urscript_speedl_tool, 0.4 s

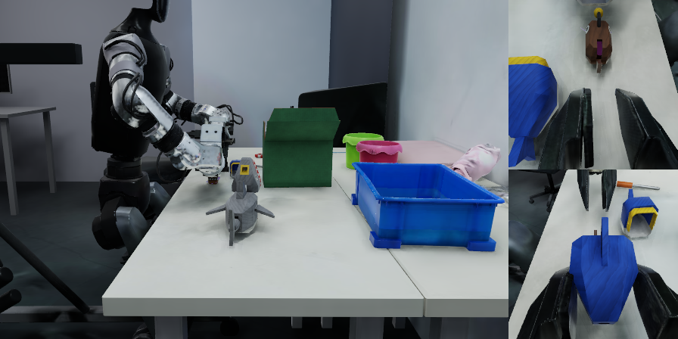R -101 219 1084, -3 31 95, 100 3 3, 41. L -102 232 1212, -2 58 -82, -100 -1 2, 21. Camera 272, 0 20 98, 100 0 0

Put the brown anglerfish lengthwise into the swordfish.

speedl(in_tool([0.000, 0.000, 0.000, 0.00, 0.00, 0.00]), a=5) # right
rq_move(165) # right
speedl(in_tool([0.012, 0.001, 0.089, 0.01, 0.00, -0.01]), a=5) # left
rq_move(186) # left
